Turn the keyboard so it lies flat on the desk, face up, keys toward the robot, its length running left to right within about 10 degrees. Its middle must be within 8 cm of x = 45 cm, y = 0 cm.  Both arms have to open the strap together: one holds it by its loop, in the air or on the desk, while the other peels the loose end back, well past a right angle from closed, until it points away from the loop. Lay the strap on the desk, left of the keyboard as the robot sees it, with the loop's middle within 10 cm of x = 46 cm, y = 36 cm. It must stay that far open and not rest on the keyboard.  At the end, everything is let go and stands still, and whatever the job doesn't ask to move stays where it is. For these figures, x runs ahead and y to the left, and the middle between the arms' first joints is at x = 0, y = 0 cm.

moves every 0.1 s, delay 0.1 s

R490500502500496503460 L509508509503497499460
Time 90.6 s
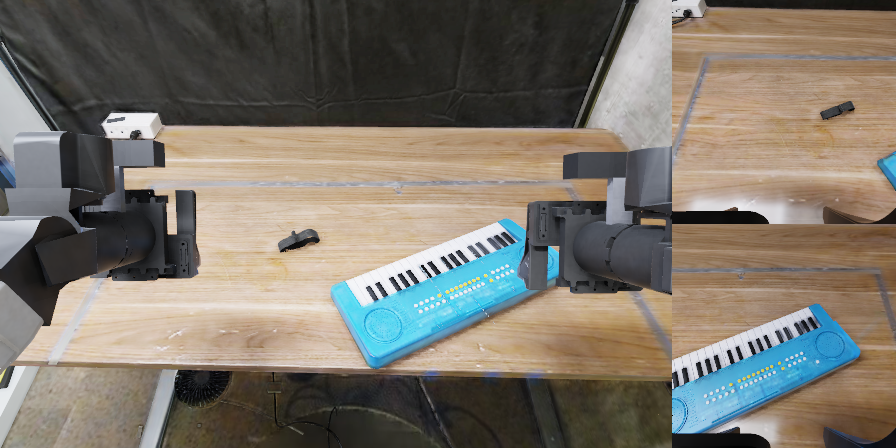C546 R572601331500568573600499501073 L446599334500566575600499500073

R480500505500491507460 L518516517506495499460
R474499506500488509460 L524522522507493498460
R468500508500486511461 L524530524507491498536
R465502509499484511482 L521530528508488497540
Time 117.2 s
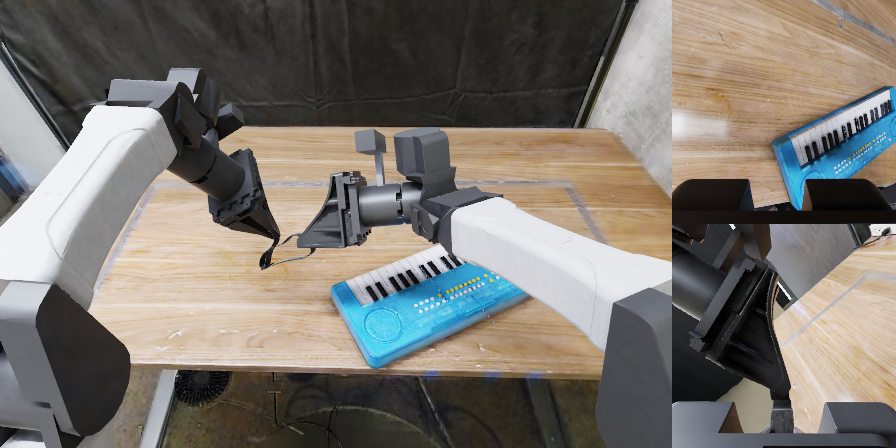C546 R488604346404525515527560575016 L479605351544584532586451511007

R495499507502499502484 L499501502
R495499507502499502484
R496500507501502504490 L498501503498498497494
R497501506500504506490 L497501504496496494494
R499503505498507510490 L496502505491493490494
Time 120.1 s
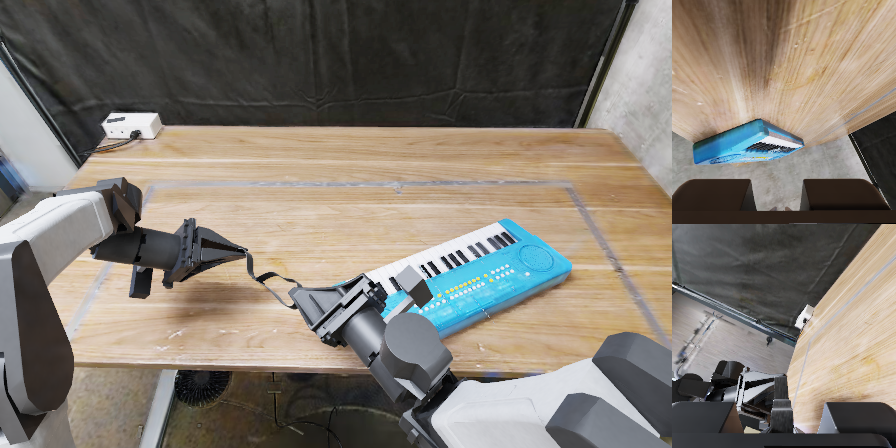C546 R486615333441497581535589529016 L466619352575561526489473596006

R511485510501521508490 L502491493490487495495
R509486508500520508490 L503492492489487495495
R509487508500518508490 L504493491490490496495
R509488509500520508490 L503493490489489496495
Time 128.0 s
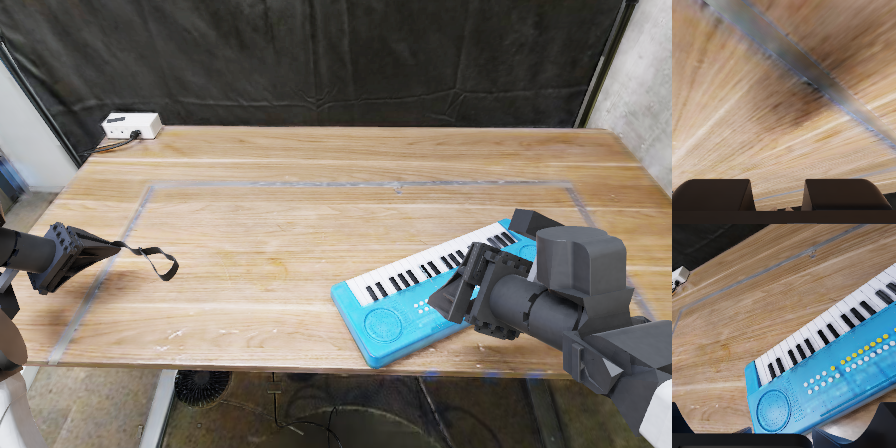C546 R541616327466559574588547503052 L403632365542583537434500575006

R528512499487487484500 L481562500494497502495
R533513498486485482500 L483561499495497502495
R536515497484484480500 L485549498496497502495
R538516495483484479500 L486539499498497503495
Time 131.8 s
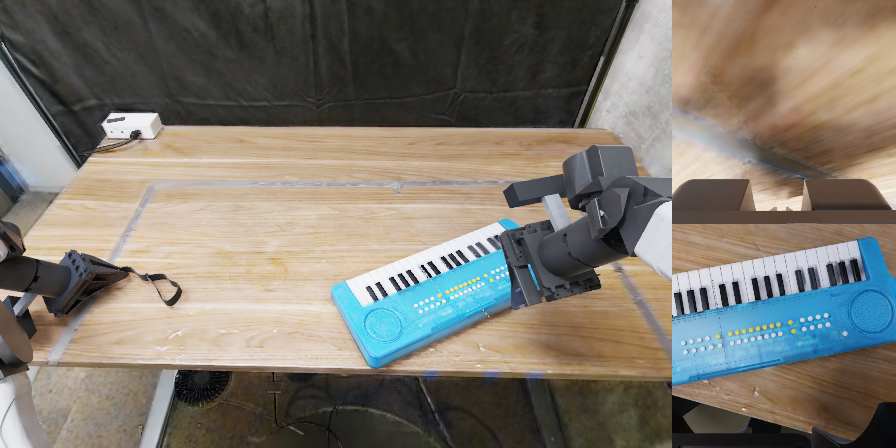C546 R574622331491591540597498525052 L399650365540585535433501574006

R498500500 L495508499
R498499500 L496508499
R498499500 L495508499
L495508499
L496508499
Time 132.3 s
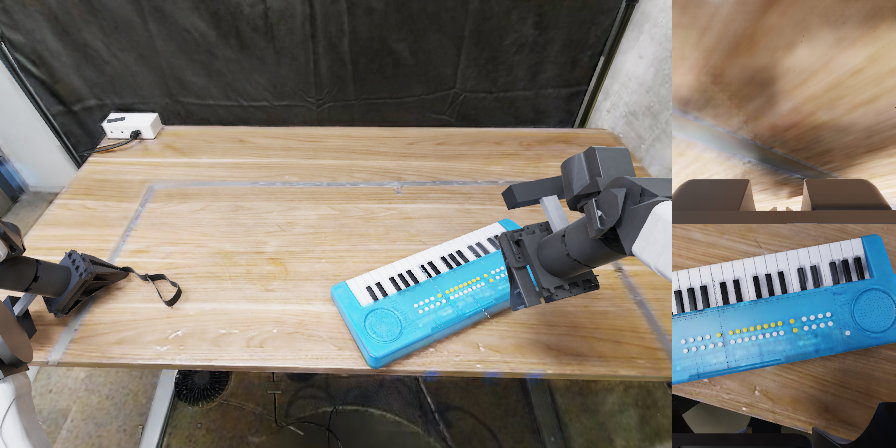C546 R573622331491592539597499525052 L399650365540585535433501574006

L496508499
L496508499
L496508499
L495508499
L496507499
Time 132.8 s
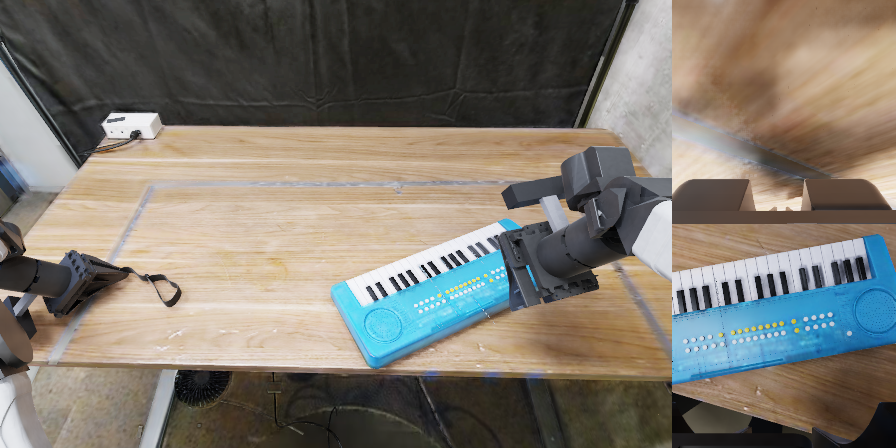C546 R573622331490592539597500526052 L399650365540585534433501574006

L496505499
L497501500
L497500501
L497500501500499501529
L497500501500499501529
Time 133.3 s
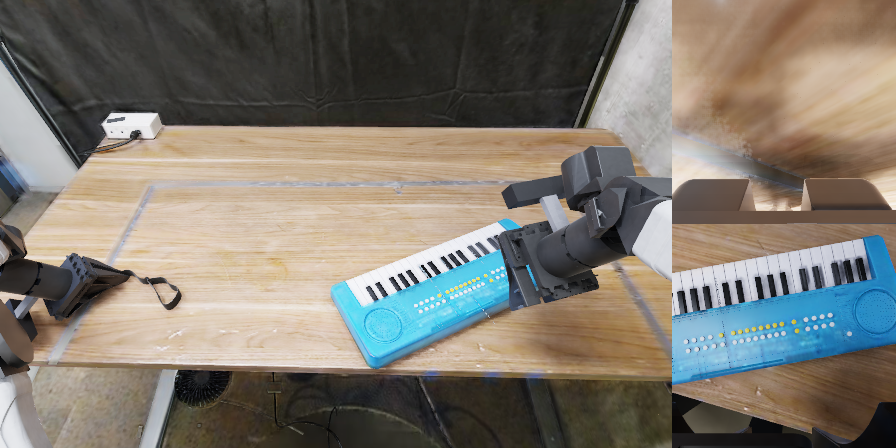C546 R573622331490592539597500526052 L399652365540585534432502574008

L497500501500499501525
L496501501
L496501501
L497501501
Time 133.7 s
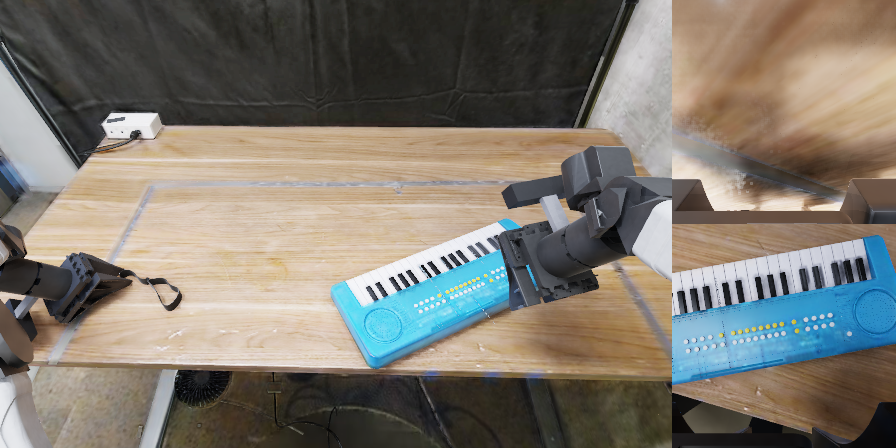C546 R573622331490592539597500526052 L399652365540585534433502574035

L497501500
L497501500
L497500500
L495492498
L493483496
L489461492
L485440489
L494429488501503502500
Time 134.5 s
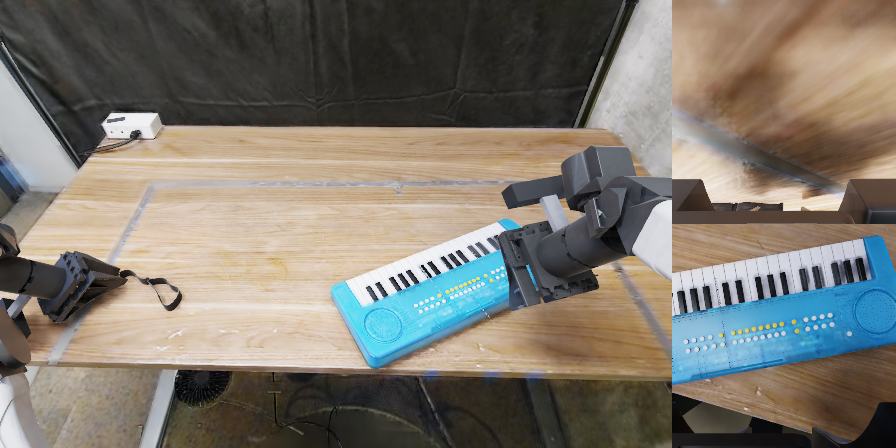C546 R573622331490592539597500526052 L396648364539586533431503573034

L505429484501507503500
L529452482499514505500
L544470482499519507500
L542481486499517507500
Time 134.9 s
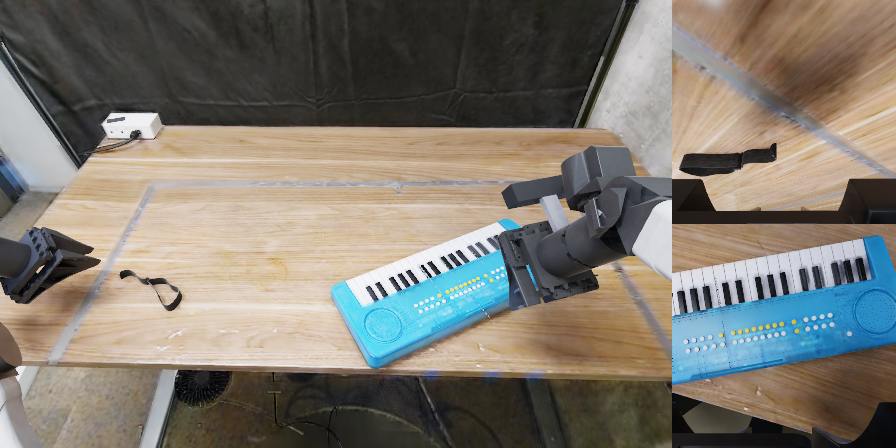C546 R573622331490592539597500526052 L394632361537587534435498576034

L546483491502519509500
L544483494504520511500
L533483494505516510500
L533480497507517511500
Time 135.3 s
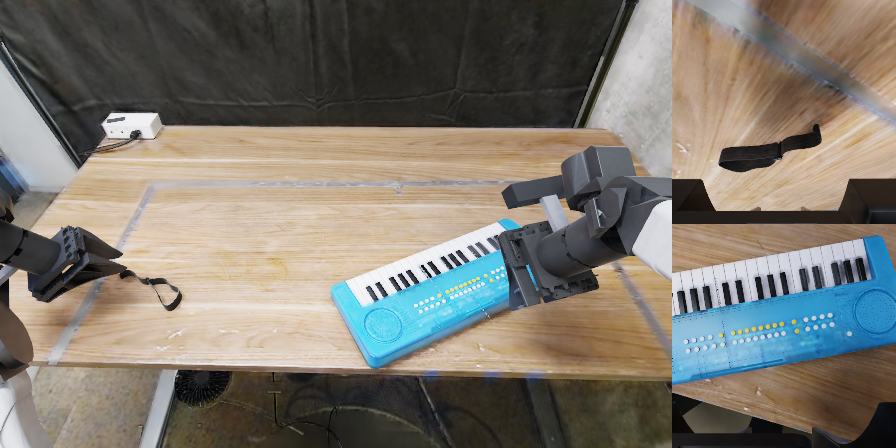C546 R573622331490592539597500526052 L409632358538589523450499587034

L535480497508519512500
L529482497507516511500
L534482497507518512500
L538483497507519512500
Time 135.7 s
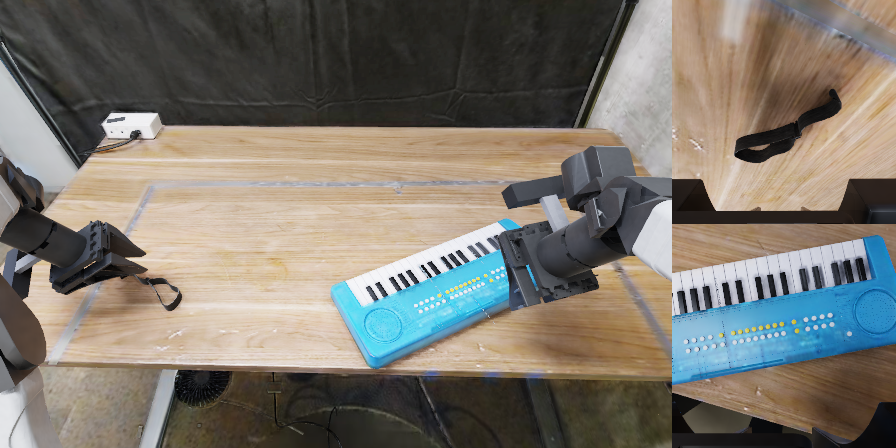C546 R573622331490592539597500526052 L419631357535592520465493594034

L530484496506516510500
L534484496506517511500
L536484495507519512500
L530485495506516510500
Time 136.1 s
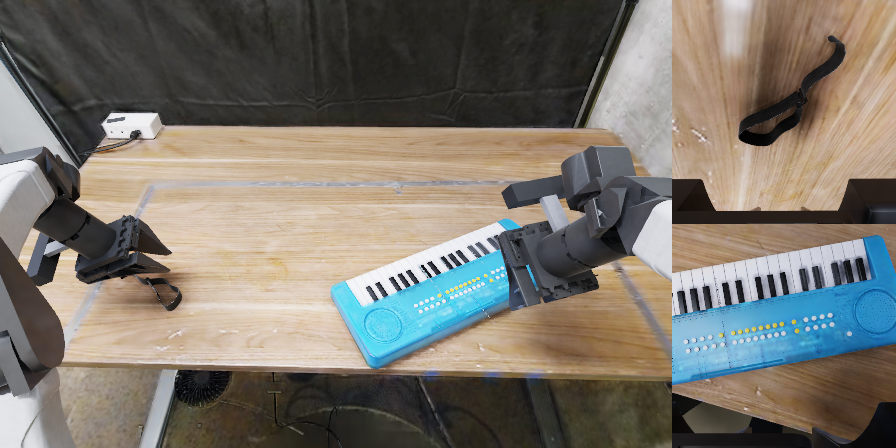C546 R573622331490592539597500526052 L429630356530594516483489598034

L534483495507517510524
L536483496507518511524
L529485495506515509514
L534485495506517510500
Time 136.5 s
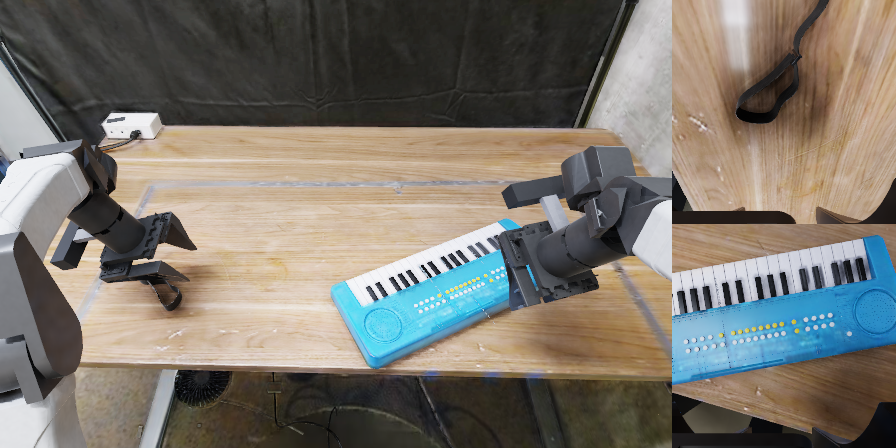C546 R573622331490592539597500526052 L440630355525596513501486599060

L536486494506518510500
L529486494506515509500
L533486494506517509500
L535487494506518510500
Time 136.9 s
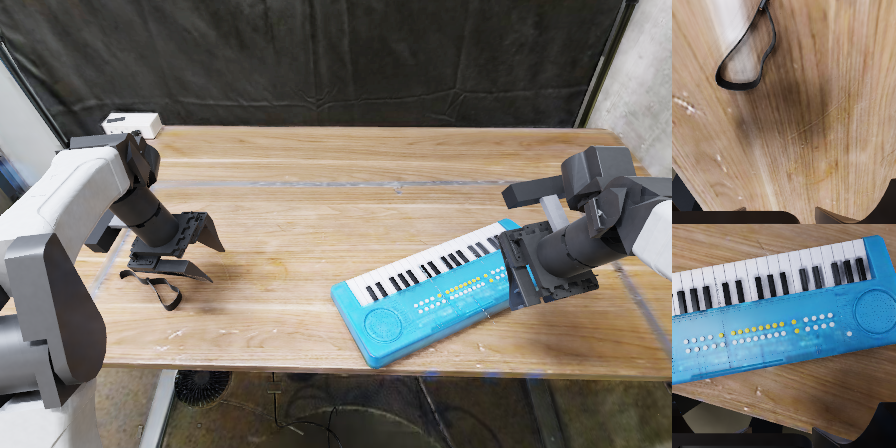C546 R573622331490592539597500526052 L450630354520597511517485597059

L528487495506515508500
L533487495507517509500
L535486495507518509500
L528485496507515508500
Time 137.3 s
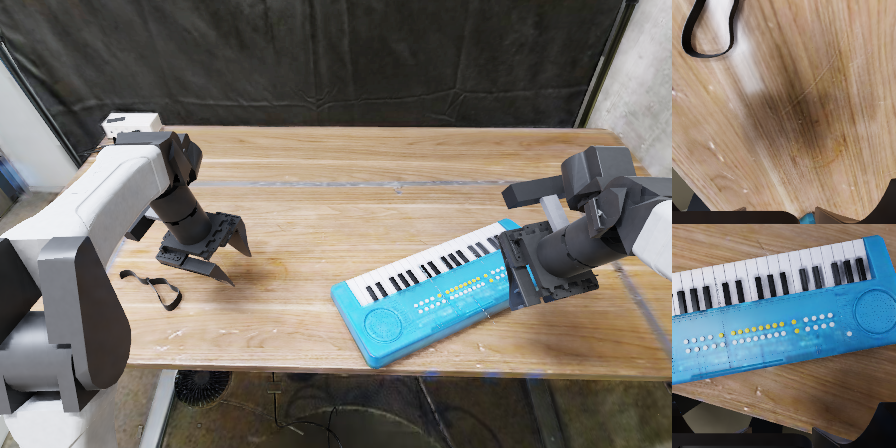C546 R573622331490592539597500526052 L461631352513599510536486592059

L532485497507517508500
L535484498507518509500
L528484500507515508500
L533488498506517508500
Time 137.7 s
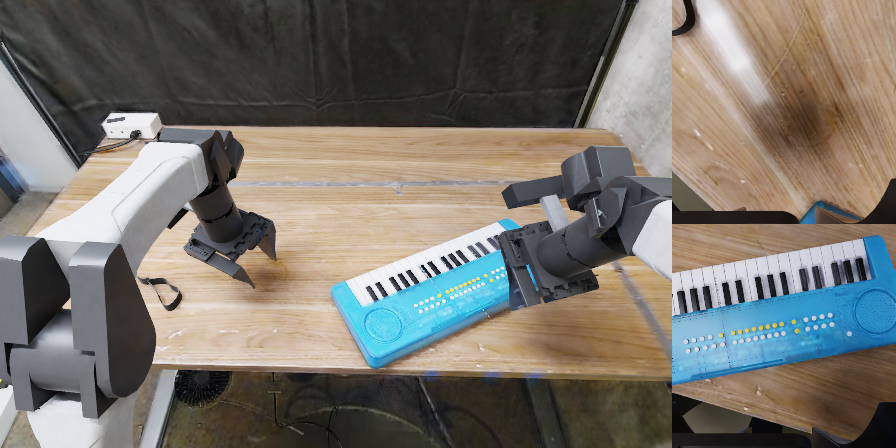C546 R573622331490592539597500526052 L472629351507599512552486584059

L535495494503518509500
L527498495502515508500
L531501494501517509500
L534502493500518510500
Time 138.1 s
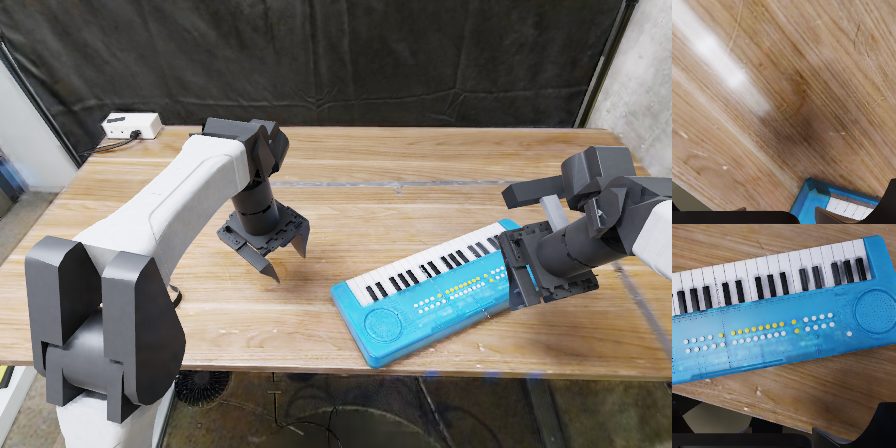C546 R573622331490592539597500526052 L483627351502599516567486573059

L527501494500515509500
L529500493501516509500
L526500490500515509500
L525499493500515509500
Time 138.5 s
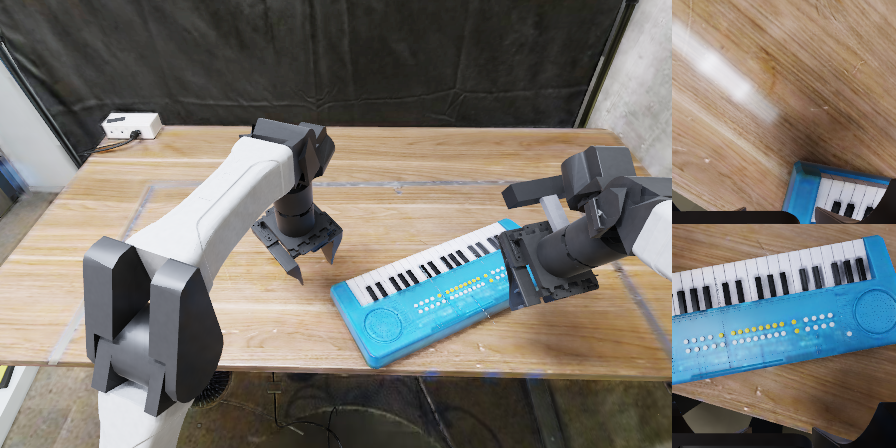C546 R573622331490592539597500526052 L494628350497598518578491561059

L517500494500511507500
L514500493500509506500
L511500492500508505500
L512499494501508504500
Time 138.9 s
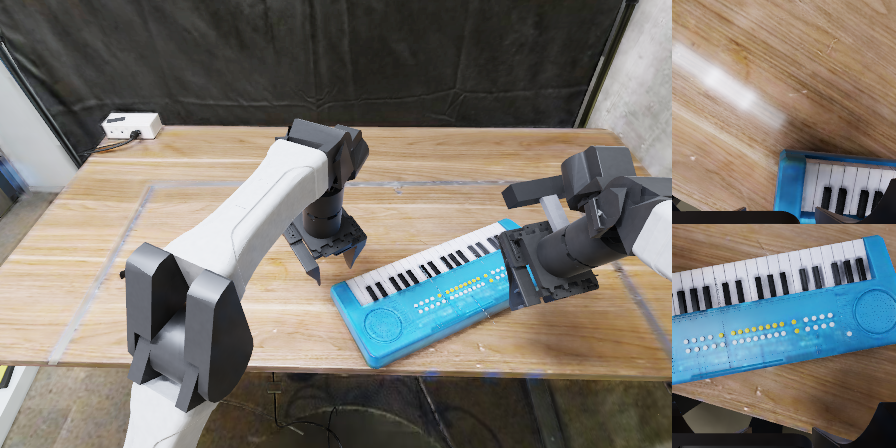C546 R573622331490592539597500526052 L501629350493598520585495552059

L511499496502508503500
L512500495502507503500
L513499497502507503500
L513500498502506502500
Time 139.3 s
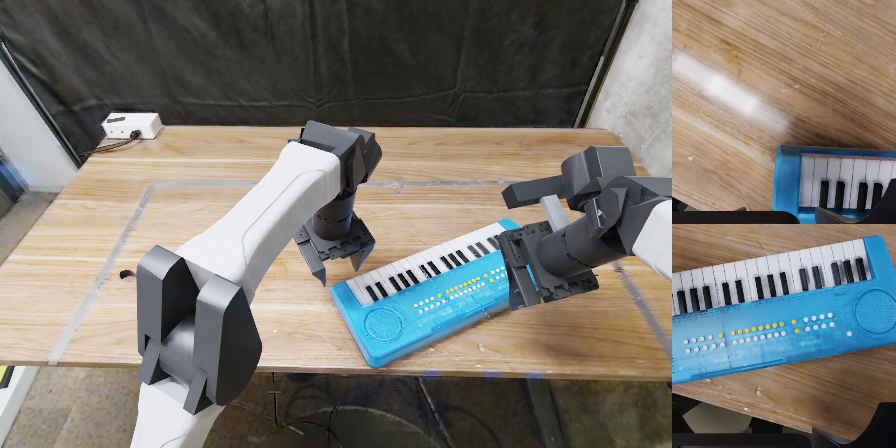C546 R573622331490592539597500526052 L503629349491597522588497547059

L512500499502506502500
L509500498501505502500
L507499499501504501500
L505498499501503501500
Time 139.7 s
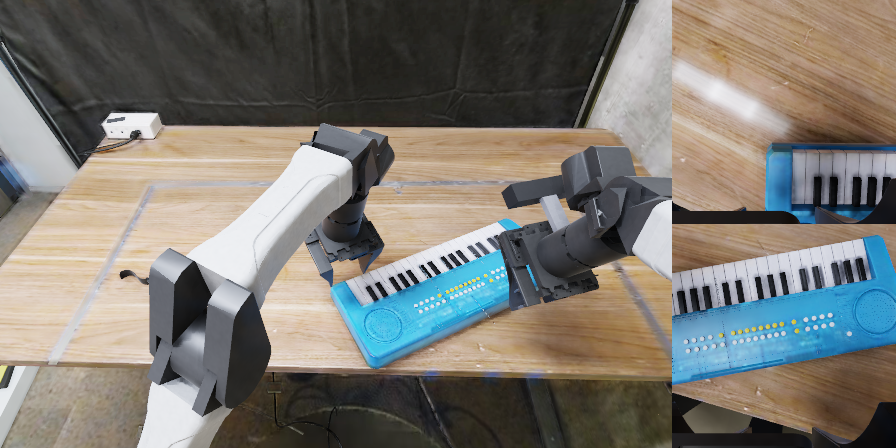C546 R573622331490592539597500526052 L506629349491597524590498544059

L503498497
L503498497
L503498497
L504498497
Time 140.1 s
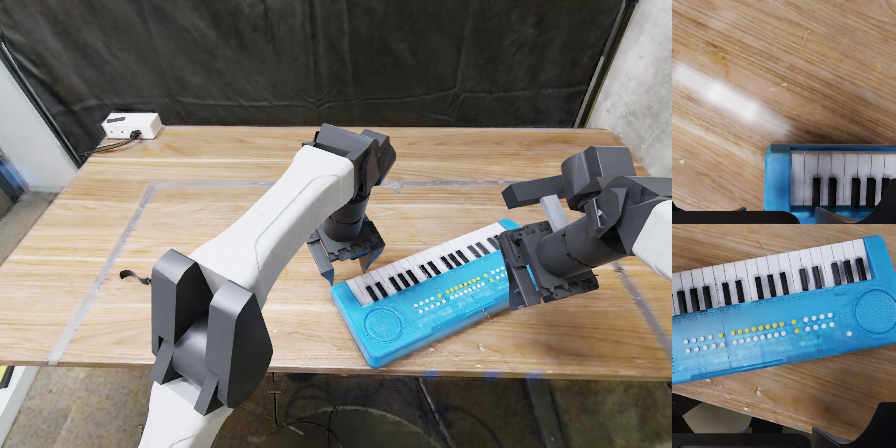C546 R573622331490592539597500526052 L506629349490596525590498543059

L504498497
L504498497
L503498498
L502498498
L502498499
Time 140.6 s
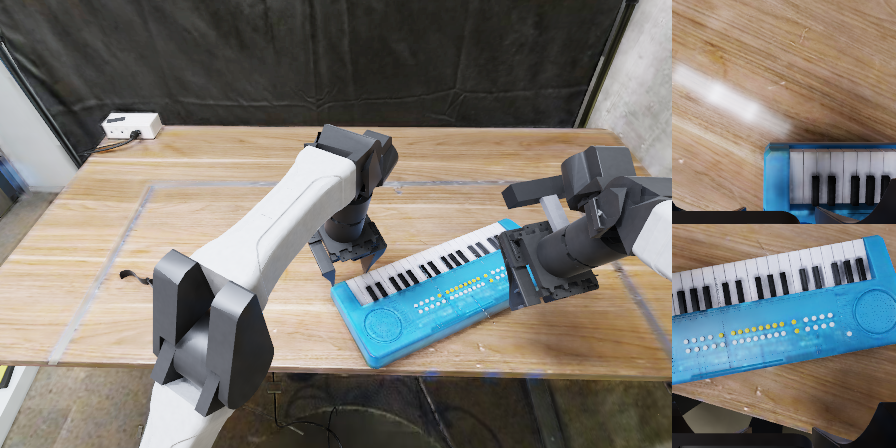C546 R573622331490592539597500526052 L507629349490596525591498542059

L501498499
L501498499
L501499498
L501499498
L501499499
L501499499
L501499499
L501499499
L501499498
L501499498
L501499499
L501499499
L501499499
L501499498
L497512502497501500500
L494523504495500500500
L494525505494500500500
L495530504494500500500
L495528503495500500500
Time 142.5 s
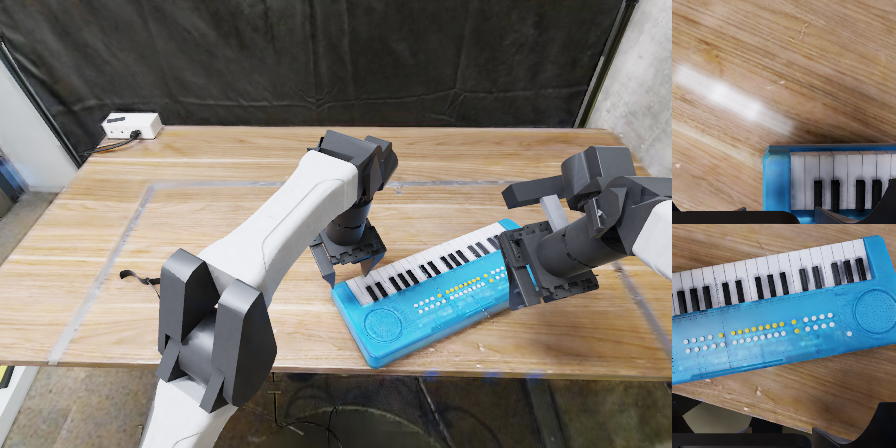C546 R573622331490592539597500526052 L506633349489597522591500541059

L496524503497500499500
L498521503497500498500
L499517503498499498500
L499514504499499497500
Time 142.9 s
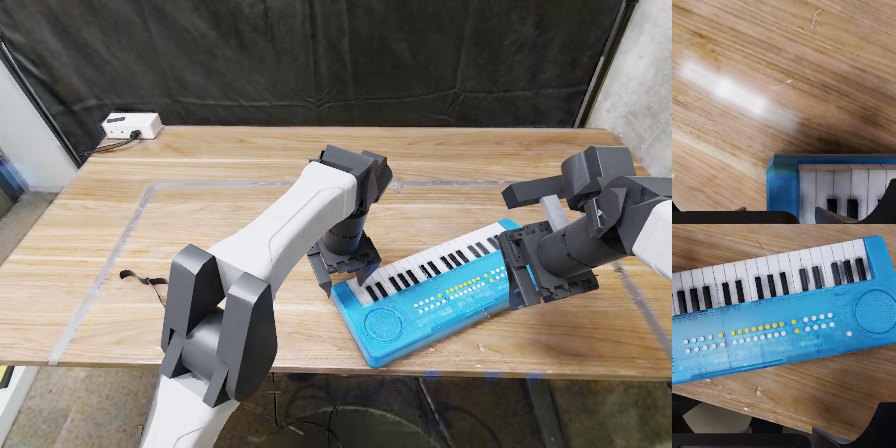C546 R573622331490592539597500526052 L505640349488597519591503541059

L499515502
L499515501
L500510502
L501508502
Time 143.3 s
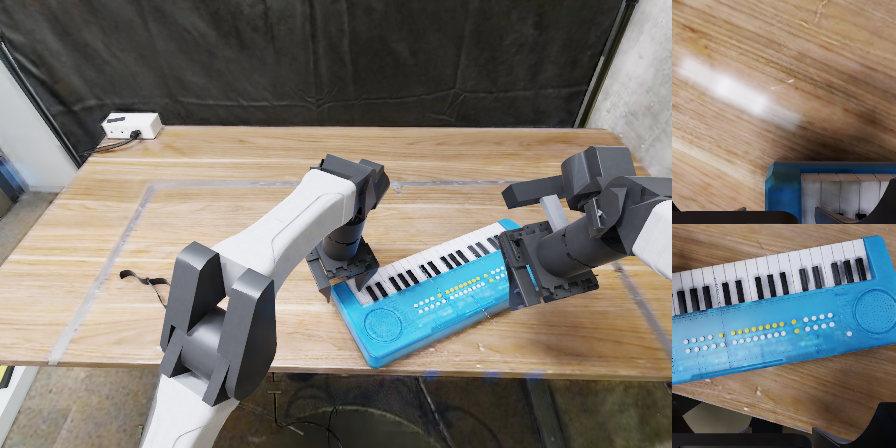C546 R573622331490592539597500526052 L504644349488598518591504541059

L501510502
L501510502500499498460
L501510502500499498460
L496509500499499501460
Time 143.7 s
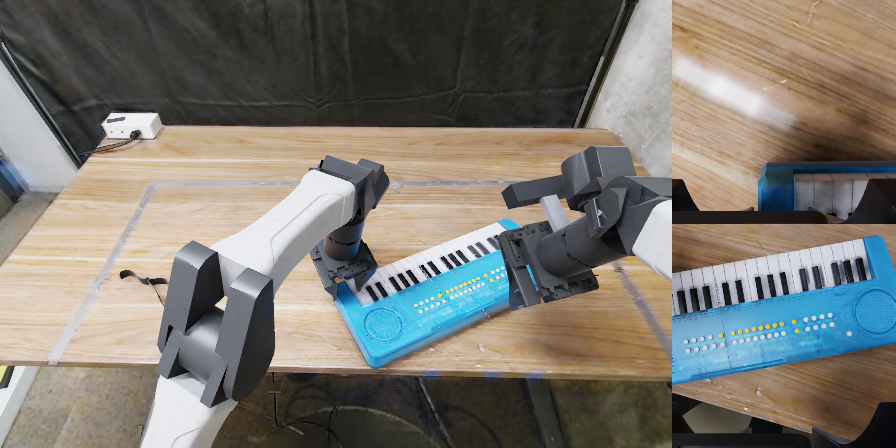C546 R573622331490592539597500526052 L505644350490598519591501541037

L498508501499499500472
L496508502499498500473
L498508501499499500473
L499508501
L499508501
L499508501
L499508501
L499508501
L499508501
L499508501
L499508501
L499508501
L497502500498499499490
L494495499496499498490
L485492494492499497490
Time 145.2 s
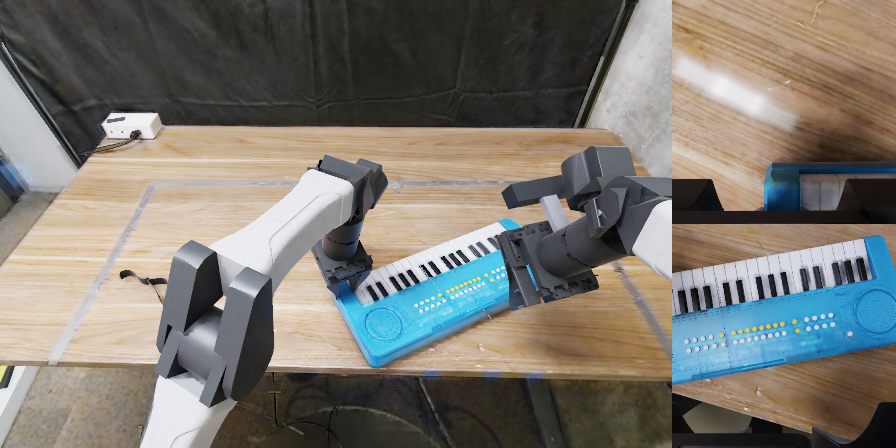C546 R573622331490592539597500526052 L505644350490598518591502540028

L476489489489499495490
L464489482490498495490
L456489477492498496490
L459488477494499499490
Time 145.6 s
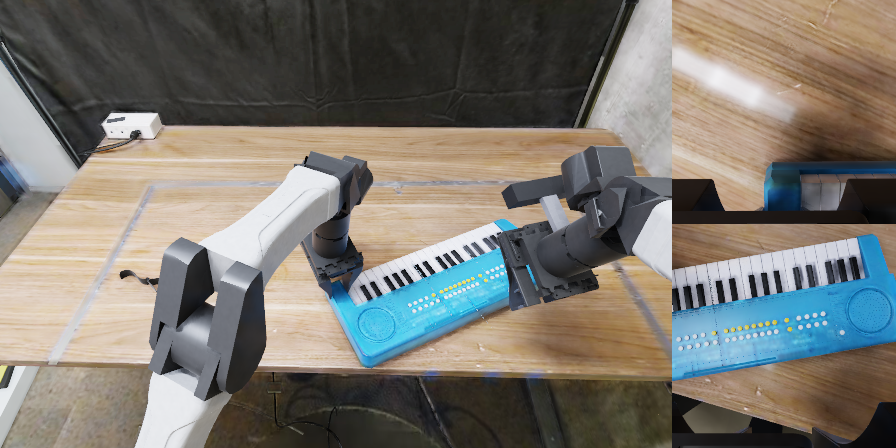C546 R573622331490592539597500526052 L501644349494599514591499541028

L455488476496500500490
L454489478
L459488479
L455488479
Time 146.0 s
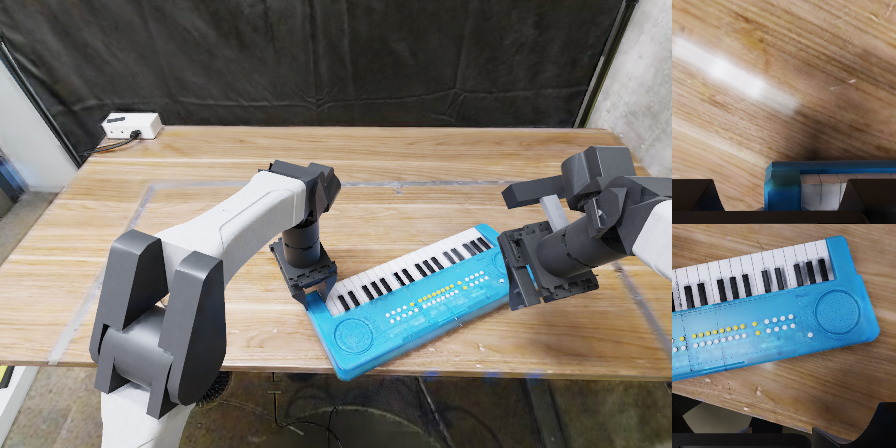C546 R573622331490592539597500526052 L490644343496599510590499543028

L455489481
L460488482
L460488482500502502490
L463489484
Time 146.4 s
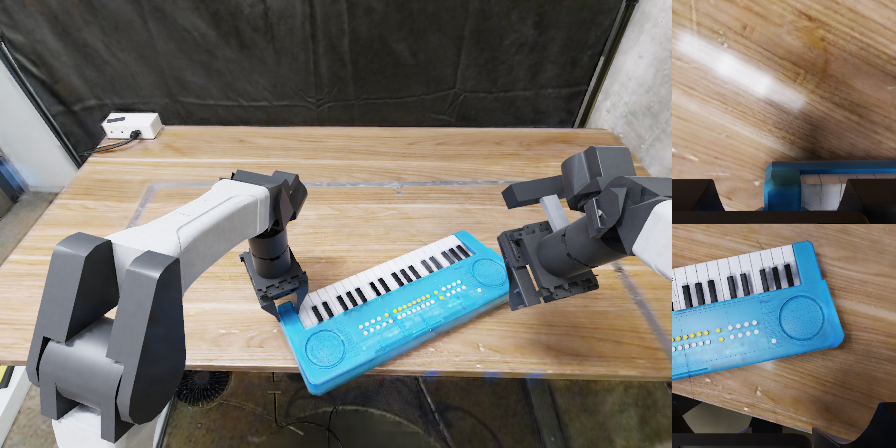C546 R573622331490592539597500526052 L479644338496600508590500543028

L469492485
L471495486
L479498489
L484500491
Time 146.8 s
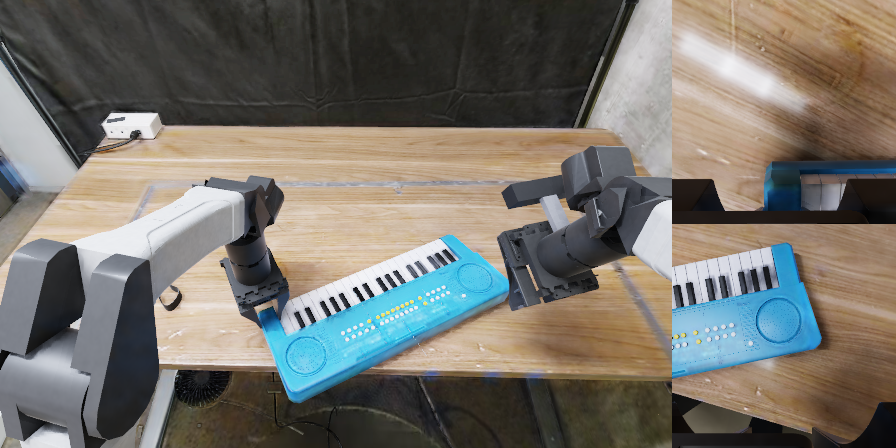C546 R573622331490592539597500526052 L472644336497600509590499544028

L486499492499502502523
L486499491499502502523
L486499490498502502523
L490499492
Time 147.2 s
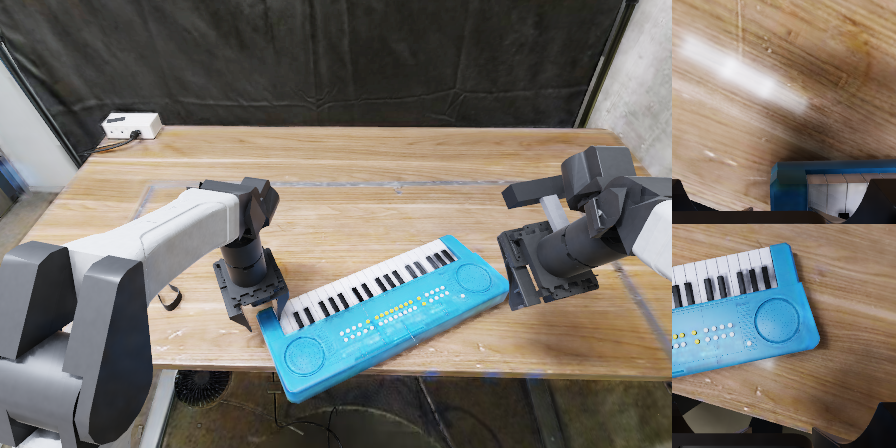C546 R573622331490592539597500526052 L470644335496599509591500542050

L493499493
L493499493
L493499493
L493499493
L493499493
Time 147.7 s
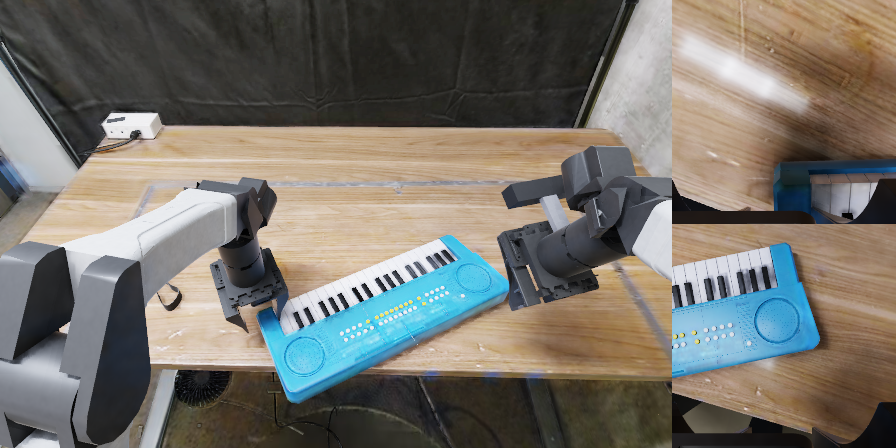C546 R573622331490592539597500526052 L470644335496599509591499542051

L493490493
L494481495
L495463496
L495445496
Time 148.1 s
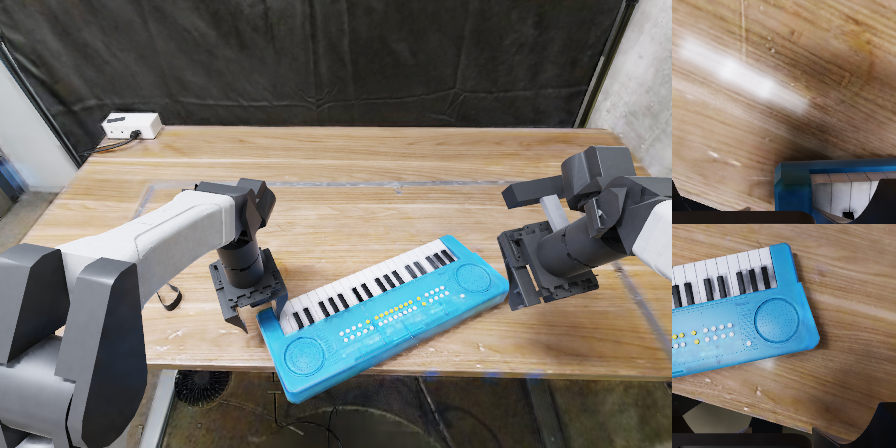C546 R573622331490592539597500526052 L470644335496599509591499541051

L496450498
L499465500
L501482497
L503490498
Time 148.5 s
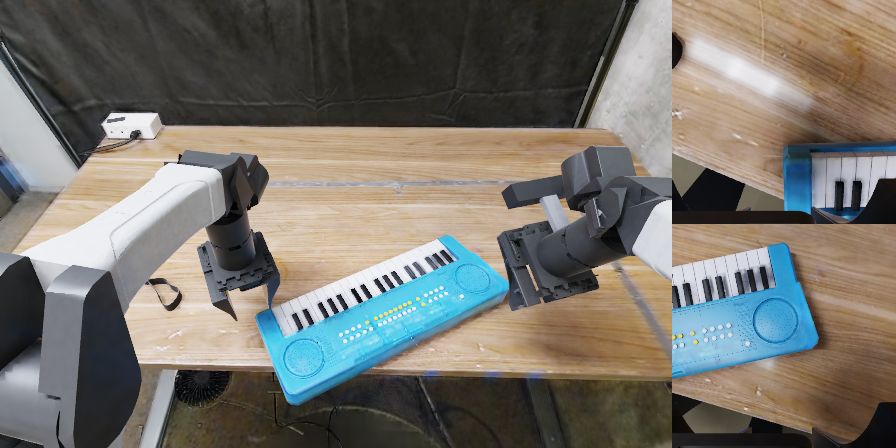C546 R573622331490592539597500526052 L468632334494600508591502541051

L504492503
L504492505503500499500
L505492506503500498500
L505492506503500498500
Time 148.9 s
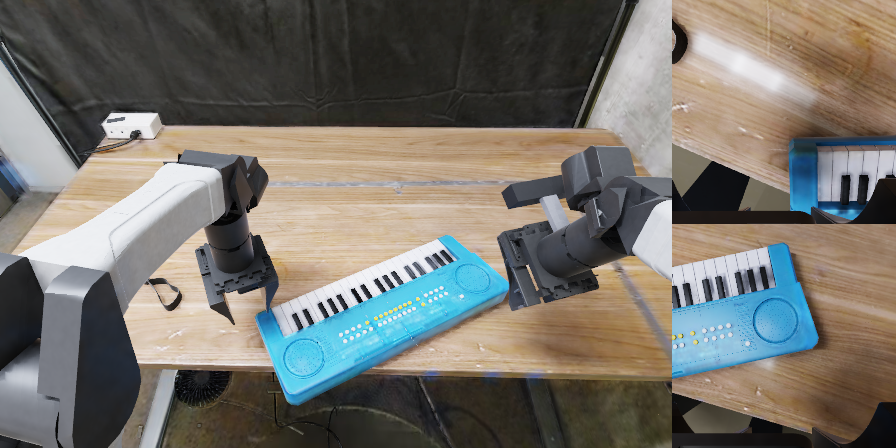C546 R573622331490592539597500526052 L467632332493600505591504541051

L505492507504500498500
L505492507504499498500
L505492507504499498500
L506492507504499498500
L506492507504499498500
L506492507504499498500
L506492507504499498500
L506492507504499498500
L505492507504500498500
L505493507503499498500
L504494505503499498500
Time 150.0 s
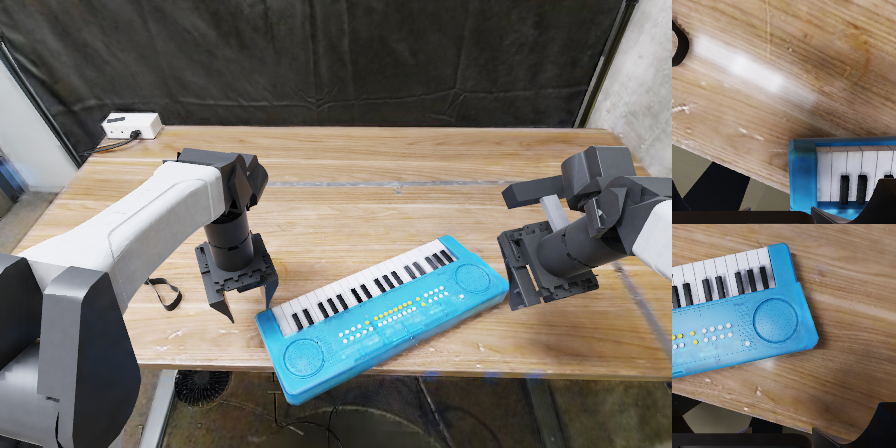C546 R573622331490592539597500526052 L467631333493600506591503541051

L503496503
L503497502
L503497502
L503497502
L503497502
L504497502
R496502500499507504460 L506496513497503494460
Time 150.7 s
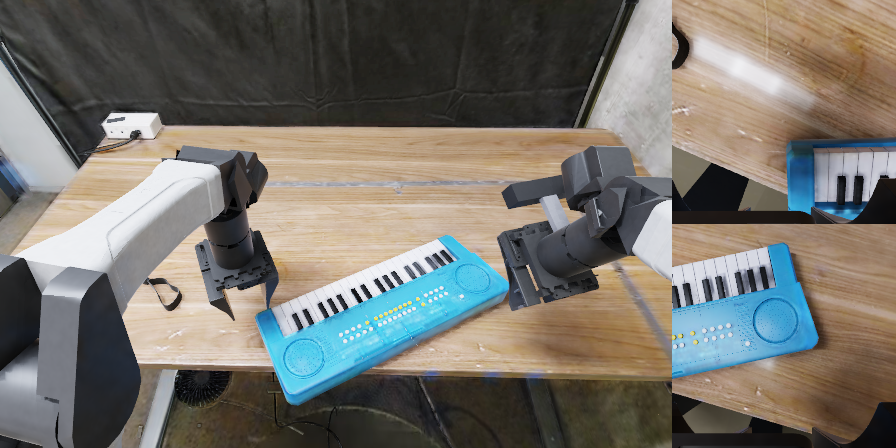C546 R573622331490592539597500526052 L467631333493600507591503541051

R492503501498514507460 L508495524493506490460
R489504501497519510461 L511498533491509487463
R486505502496522512482 L508510529488510486485
R485506502496524513500 L507518518488512485500
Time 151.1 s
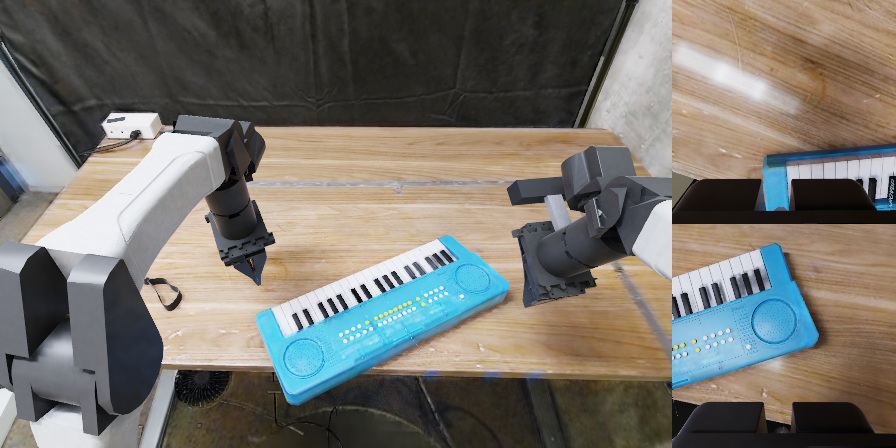C546 R572622331490592539598504517000 L470625343501599511592495539000

R483507503496524514500 L509518514492514484500
R482507503496524514500 L507513505494511488500
R482508503496524514500 L506510500495508492500
R481510503496524515500 L504510496495505496500
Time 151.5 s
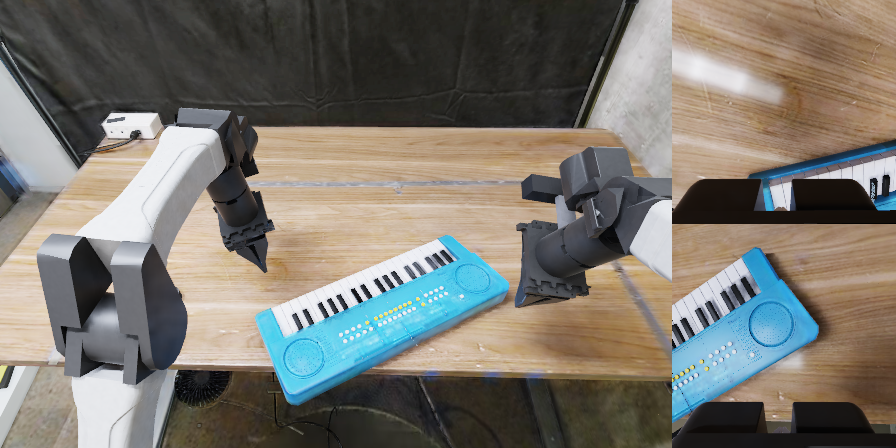C546 R569622332489592539598515491000 L472628352516599507594483529000

R480512502496524515500 L503512495495503497500
R480513501495524515500 L501514496494502498500
R480512501495524515500 L501514496494502499500
R481511502496524515500 L500514497495501499500
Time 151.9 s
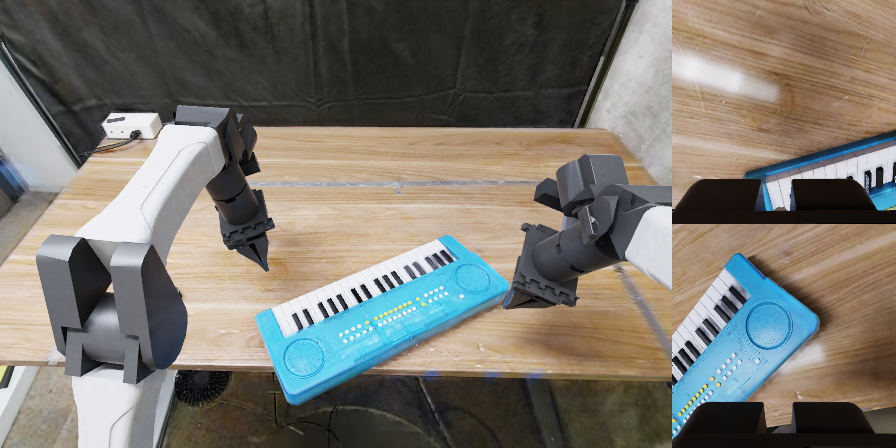C546 R565624332488592538591526467000 L472627351518598506594481527000

R480511503496524514500 L500515498495501499500
R480510502497524514500 L500515498495501499500
R480508503497524514500 L500515498495501499500
R480507503498523514500 L500515498495501499500
